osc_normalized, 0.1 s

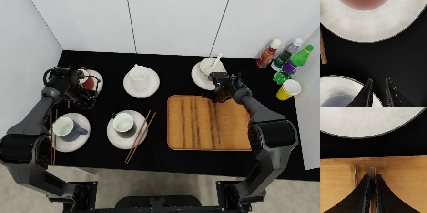R 404 -266 31, 25 0 -97, -1 -100 0, 5. L 361 315 86, 9 7 -99, 15 -99 -5, 16. Camera -25 -16 832, 44 0 -90, 0 -100 0

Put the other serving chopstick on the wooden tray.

[0.000, 0.000, 0.000, 0.000, 0.000, 0.000, 1.00, -0.007, 0.085, -0.006, 0.005, 0.009, 0.012, 0.68]
